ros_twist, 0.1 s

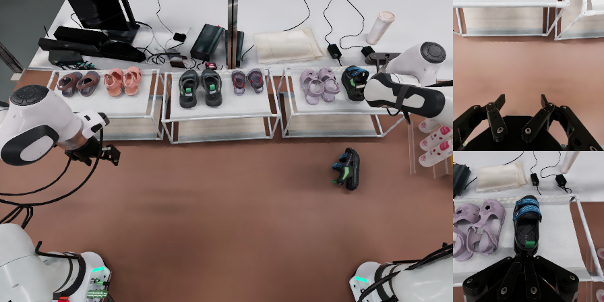R 688 -520 226, 41 2 -91, 3 -100 0, 0. L 335 438 253, 0 0 -100, 4 -100 0, 83. Camera 6 6 1012, 46 2 -89, 3 -100 0

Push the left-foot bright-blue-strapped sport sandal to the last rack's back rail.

right_twist: {linear: {x: 0.000, y: 0.000, z: 0.000}, angular: {x: 0.00, y: 0.00, z: 0.00}}
right_gripper: {position: 0.000}
left_twist: {linear: {x: 0.000, y: 0.000, z: 0.000}, angular: {x: 0.00, y: 0.00, z: 0.00}}
left_gripper: {position: 0.084}
